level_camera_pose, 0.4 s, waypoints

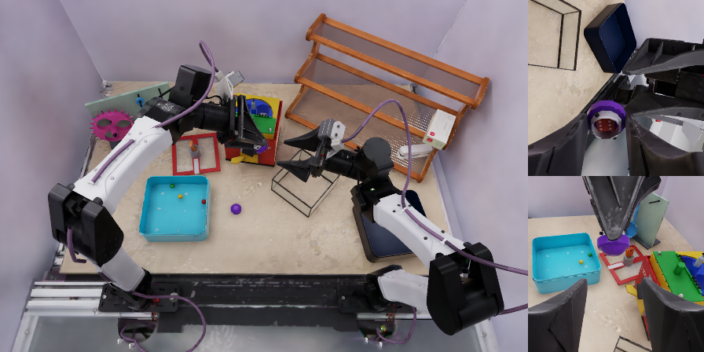R 63 675 436, -95 -7 29, 30 -13 95, 52. L -2 668 462, 86 47 17, 50 -82 -28, 36. Camera 963, 2 88 48, 100 -2 0
R516669359405493529530487595052 L500667365586547517550418472036

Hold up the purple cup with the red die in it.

R514669359405493530531487594053 L500668365587547517550418472000
